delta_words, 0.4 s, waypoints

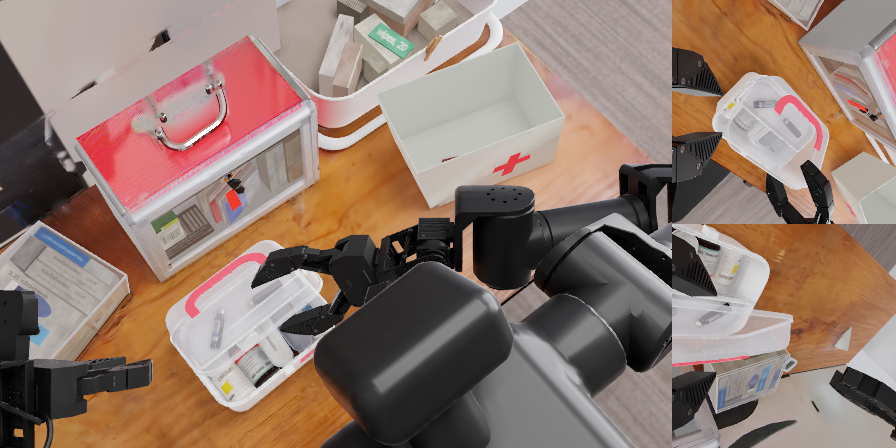R -94 1095 371, -86 48 -17, -48 -66 57, 76. L -258 1011 255, 41 84 35, 91 -37 -16, 37. Camera 1305, 0 91 41, 100 0 0

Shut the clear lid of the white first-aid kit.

R right 15 down 40 near 21 tipaway 2 tipleft 2 open 7 L right 0 tipaway 0 open 2
